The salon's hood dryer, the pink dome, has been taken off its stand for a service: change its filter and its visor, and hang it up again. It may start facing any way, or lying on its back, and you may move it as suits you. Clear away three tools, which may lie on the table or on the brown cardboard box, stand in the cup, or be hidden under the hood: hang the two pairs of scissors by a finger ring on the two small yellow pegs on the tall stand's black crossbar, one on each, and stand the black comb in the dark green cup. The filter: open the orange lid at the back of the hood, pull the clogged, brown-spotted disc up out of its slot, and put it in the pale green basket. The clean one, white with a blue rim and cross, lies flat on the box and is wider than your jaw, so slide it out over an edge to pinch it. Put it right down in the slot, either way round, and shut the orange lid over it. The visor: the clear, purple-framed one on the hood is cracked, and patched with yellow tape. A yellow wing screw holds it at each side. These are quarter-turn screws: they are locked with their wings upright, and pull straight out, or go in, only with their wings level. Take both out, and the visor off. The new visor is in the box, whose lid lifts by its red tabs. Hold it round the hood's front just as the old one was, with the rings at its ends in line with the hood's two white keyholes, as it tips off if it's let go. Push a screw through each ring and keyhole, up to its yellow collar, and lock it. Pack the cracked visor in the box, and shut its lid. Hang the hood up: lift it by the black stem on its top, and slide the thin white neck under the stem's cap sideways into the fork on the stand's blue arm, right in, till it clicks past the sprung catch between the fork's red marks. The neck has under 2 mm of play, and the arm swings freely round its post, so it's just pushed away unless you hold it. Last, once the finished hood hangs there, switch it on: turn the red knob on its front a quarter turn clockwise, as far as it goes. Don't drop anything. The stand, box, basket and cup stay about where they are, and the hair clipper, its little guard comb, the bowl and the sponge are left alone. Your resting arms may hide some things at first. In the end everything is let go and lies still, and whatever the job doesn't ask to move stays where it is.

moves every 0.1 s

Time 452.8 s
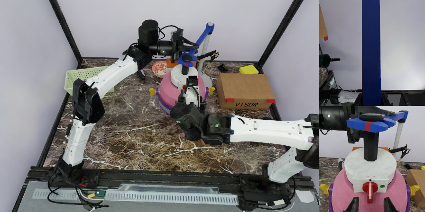C557 R525639359499517599600499502031 L535623395600499496499400501018

R495510507 L500500498
R496512506499498500500
R496512506 L501501498
R497514508499499500500
R497515509 L501501498
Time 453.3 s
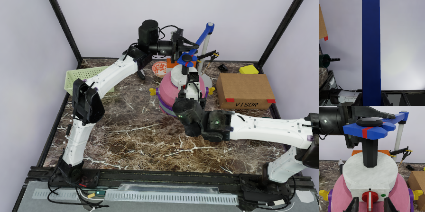C557 R525639362498517599600502501031 L535623395600499496499400501018

R497516508
R496516504
R495516502 L501501498
R495516500499498498500
R495516499
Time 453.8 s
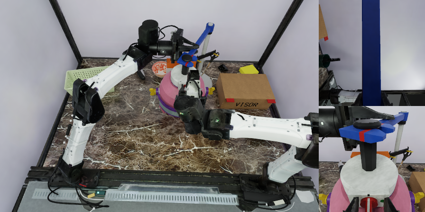C557 R525638364498516599600503501031 L535623395600499496499400501018

R495517499
R496516499498498498500 L501501498
R496514499498498498476 L500500498
R496510500499499499476 L500501498
R497507500499500499486 L501501498
